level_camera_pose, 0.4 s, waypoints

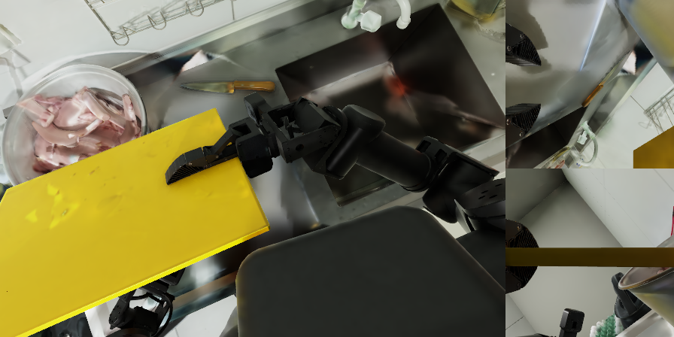R -124 461 55, -92 -2 -40, 24 78 -58, 8. L -149 712 -6, 38 30 87, 71 -70 -7, 46. Camera 780, 0 99 15, 100 0 0
R469615264408498460524578442008 L463678249538530587571430493046

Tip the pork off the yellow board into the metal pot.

R469616264408499460524578442000 L463678249538530587571430493044
